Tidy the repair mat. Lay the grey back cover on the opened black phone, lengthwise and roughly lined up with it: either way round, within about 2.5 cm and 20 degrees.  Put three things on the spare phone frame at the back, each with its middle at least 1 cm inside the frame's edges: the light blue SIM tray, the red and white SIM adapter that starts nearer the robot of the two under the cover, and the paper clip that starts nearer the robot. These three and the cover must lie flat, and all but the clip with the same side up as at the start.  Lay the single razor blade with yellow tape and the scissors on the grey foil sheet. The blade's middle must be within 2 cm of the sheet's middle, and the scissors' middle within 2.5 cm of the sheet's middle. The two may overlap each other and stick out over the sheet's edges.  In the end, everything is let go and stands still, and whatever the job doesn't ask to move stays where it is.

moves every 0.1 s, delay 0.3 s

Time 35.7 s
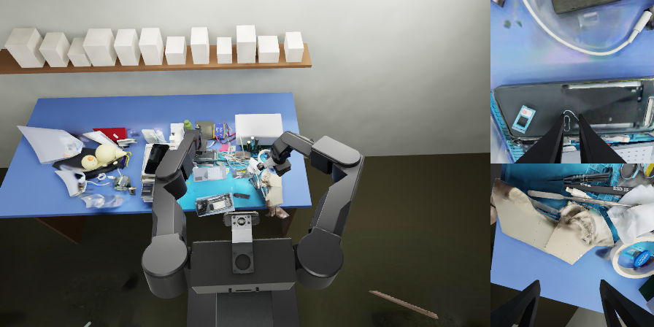C559 R543798419500600500458500591060e591712380 L448817453500600508600501493015e436735379

hold
hold
hold
L500494497500504501500
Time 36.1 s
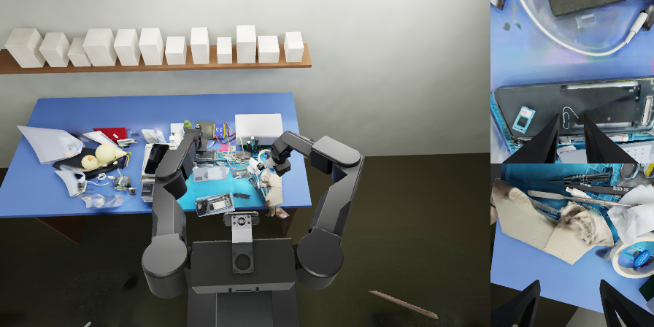C559 R543798419500600500458500591060e591712380 L448816453500600509600501492025e436735379

L501487496500509501500
L508482488500526501508
L510481480500537502508
L516489472500542502522
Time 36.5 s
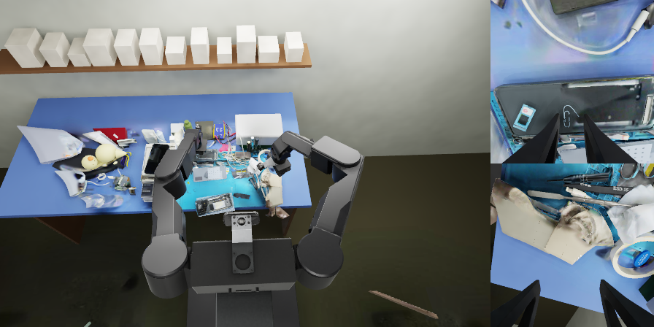C559 R543798419500600500458500591060e591712380 L448815452500600508599501488025e432734378

L520496469499543502518
L521499466499543502526
L518498467500542503518
L515497467499541503526e486496496
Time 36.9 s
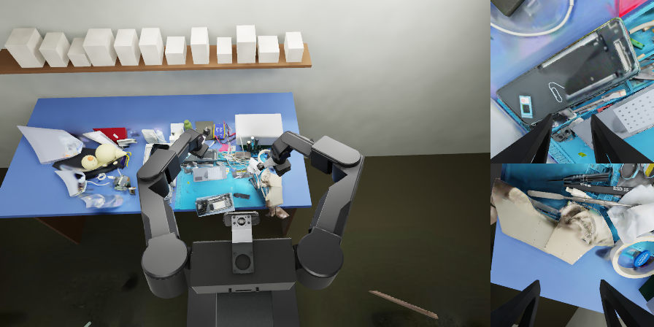C559 R543798419500600500457500591060e591712380 L452811443500600507577504437048e421730376

L516498467499541503518e491497497
L520508476499528499515
L518518484499517500507
L511520492499508501500
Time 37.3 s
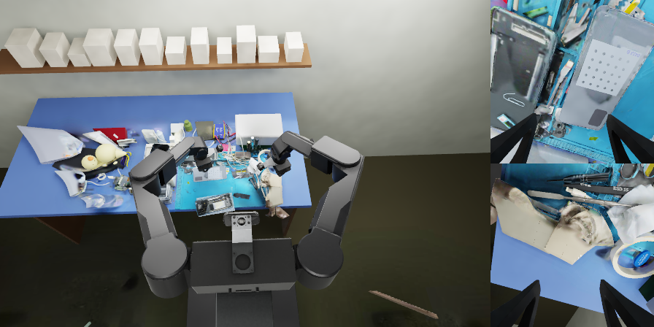C559 R543798419500600500457500591060e591712380 L457810433498600506533507406078e417728375

L513518495499503500500
L503513497
L497508497
L498504498
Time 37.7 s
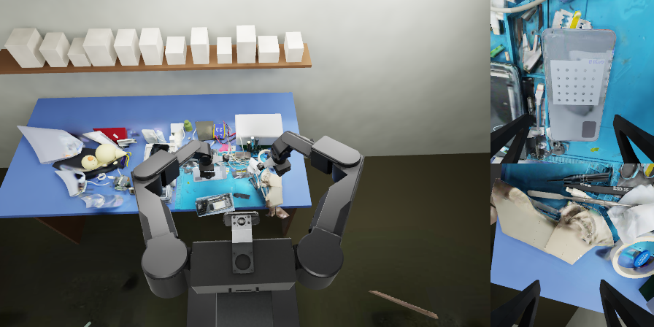C559 R543798419500600500457500591060e591712380 L463815429500600507511507401088e419729375

L498504498
L498504498
L499504498
L500502498
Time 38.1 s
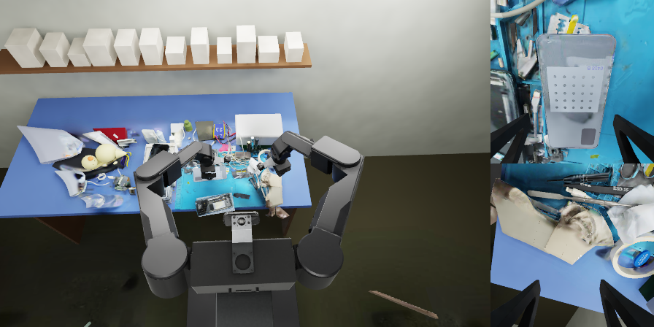C559 R543798419500600500457500591060e591712380 L463816429499600507512507401088e421730376

hold
hold
hold
L501504499
